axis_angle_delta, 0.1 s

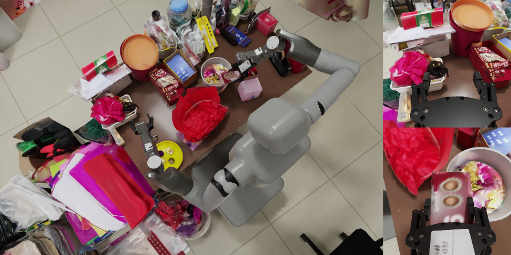R 381 -203 222, 22 68 -70, 95 -31 0, 58. L 461 315 281, 92 -27 -28, -29 -96 -2, 70. Camera 8 364 1467, 22 -17 -96, -62 -78 0

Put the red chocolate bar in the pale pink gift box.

right position: -3.2 -1.8 -0.5; rotation: -0.33 -0.07 -0.94 2.1; gripper: 1.8
